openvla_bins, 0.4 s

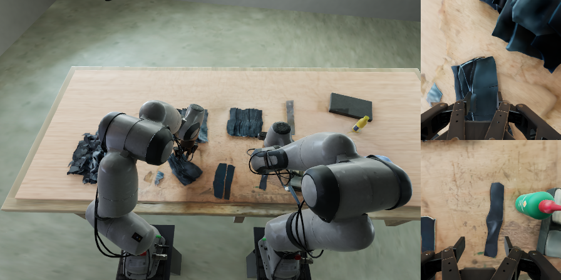R 274 128 1188, 2 49 87, 99 12 -9, 70. L -152 98 1304, -26 70 66, 85 -16 51, 48. Camera 1178, -1 -53 -85

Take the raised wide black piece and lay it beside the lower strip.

128 128 128 128 128 128 200 130 101 105 120 140 135 23
